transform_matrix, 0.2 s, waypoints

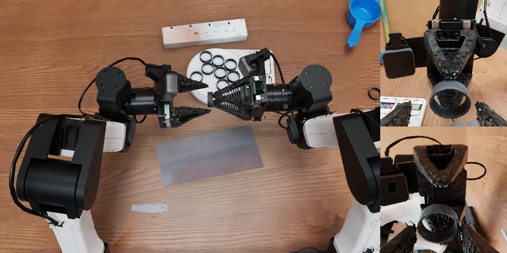R 334 -3 177, 0 100 0, -2 0 -100, 31. L 339 25 171, 2 -100 0, -100 -2 1, 50. Camera 21 46 901, 33 1 -94, -2 -100 -1
right matrix: 1.000 -0.016 0.001 0.334 -0.001 -0.003 1.000 -0.003 -0.016 -1.000 -0.003 0.177; gripper: 0.031
left matrix: 0.010 -1.000 0.015 0.339 -0.003 -0.015 -1.000 0.025 1.000 0.010 -0.003 0.171; gripper: 0.050

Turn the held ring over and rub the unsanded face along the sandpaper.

right matrix: 0.994 -0.040 0.101 0.328 -0.102 -0.049 0.994 -0.021 -0.034 -0.998 -0.053 0.161; gripper: 0.000
left matrix: 0.177 -0.982 0.066 0.323 -0.004 -0.068 -0.998 0.042 0.984 0.176 -0.016 0.158; gripper: 0.049
